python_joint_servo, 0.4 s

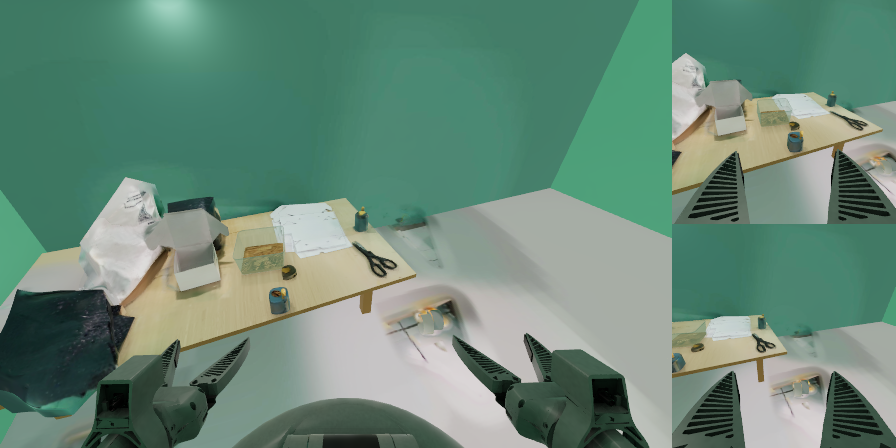R joints -129 2 8 -164 4 -18 5, 332 -258 262, 93 0 -38, 1 -100 2, 119. L joints 128 -4 -7 -162 -6 18 -7, 332 251 250, 92 -2 -38, 0 -100 5, 119. Base. Camera 38 23 707, 84 0 -55, 0 -100 0
right.servo_j([-2.245, 0.042, 0.143, -2.869, 0.074, -0.311, 0.093])
right.gripper.move(0.119)
left.servo_j([2.226, -0.078, -0.128, -2.836, -0.109, 0.306, -0.120])
left.gripper.move(0.119)
base.move(0.000, 0.000, 0.000)

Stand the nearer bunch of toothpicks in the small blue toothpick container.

base.move(0.019, 0.005, -0.024)
